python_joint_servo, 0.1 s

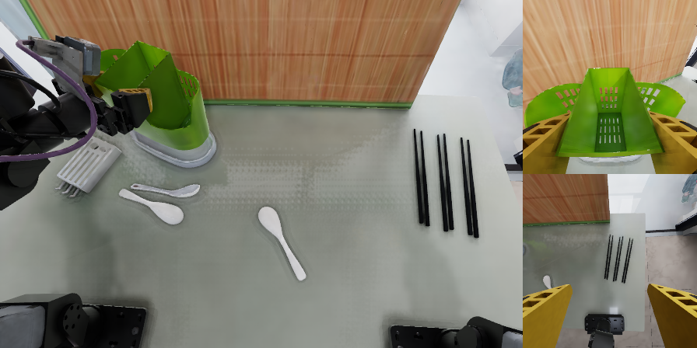R joints -13 78 97 -83 -7 -10, 277 -351 312, 45 2 -89, 0 -100 -3, 93. L joints 4 73 35 17 28 9, 384 260 204, 86 -41 -31, -42 -91 2, 77. Camera 61 -4 543, 43 5 -90, 6 -100 -3
right.servo_j([-0.224, 1.354, 1.690, -1.454, -0.120, -0.183])
right.gripper.move(0.093)
left.servo_j([0.077, 1.275, 0.615, 0.303, 0.493, 0.154])
left.gripper.move(0.077)

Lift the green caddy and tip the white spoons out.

left.servo_j([0.047, 1.340, 0.671, 0.186, 0.444, 0.193])
left.gripper.move(0.036)
